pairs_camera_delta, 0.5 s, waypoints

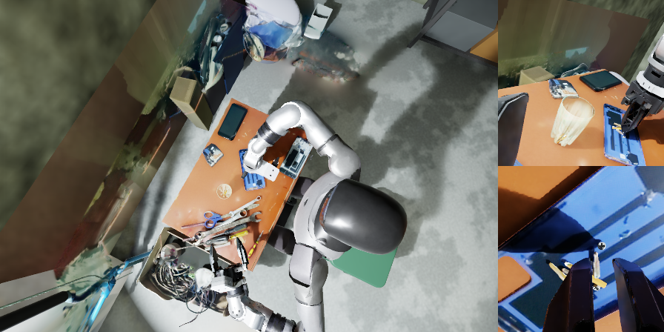R 15 14 924, 1 21 98, -44 88 -19, 11. L -70 228 710, -25 -95 21, 91 -30 -29, 77. Camera 933, 0 -21 -98

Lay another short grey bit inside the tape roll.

R: position x=-2 y=-1 z=+9 rotation rx=+0.3 ry=+0.1 rz=+0.3 grip=-1 | L: position x=+0 y=+0 z=+0 grip=+1
